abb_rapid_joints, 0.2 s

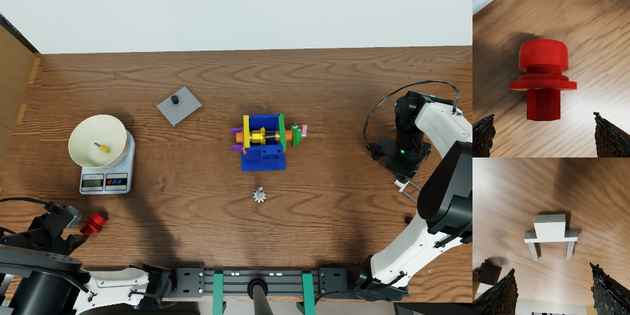R joints -15 118 81 -68 26 -61, 283 -409 60, -35 -36 -87, 74 -68 -2, 48. L joints 74 101 65 -64 20 112, 125 491 79, 29 -23 -93, -59 -81 1, 58. Camera 68 33 799, 34 4 -94, 0 -100 -4
T_ROB_R: MoveAbsJ [-15.1,117.8,81.4,-68.5,26.3,-60.7], vmax, fine, tool0;
T_ROB_R: g_MoveTo 48.4;
T_ROB_L: MoveAbsJ [74.2,100.9,65.4,-63.6,20.3,112.4], vmax, fine, tool0;
T_ROB_L: g_MoveTo 57.8;

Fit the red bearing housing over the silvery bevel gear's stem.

T_ROB_R: g_MoveTo 47.9;
T_ROB_L: MoveAbsJ [74.8,100.9,64.7,-62.9,21.8,112.8], vmax, fine, tool0;
T_ROB_L: g_MoveTo 58.8;
